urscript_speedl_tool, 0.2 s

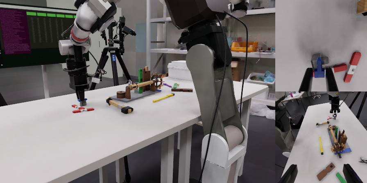R 294 13 1346, -55 53 -64, -67 17 72, 86. L -276 274 1009, 5 100 2, 57 -1 -82, 22. Camera 316, 0 24 97, 100 0 0

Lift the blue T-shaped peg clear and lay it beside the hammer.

speedl(in_tool([0.000, 0.000, 0.000, 0.00, 0.00, 0.00]), a=5) # right
rq_move(0) # right
speedl(in_tool([-0.003, 0.000, -0.001, -0.01, 0.01, -0.01]), a=5) # left
rq_move(231) # left
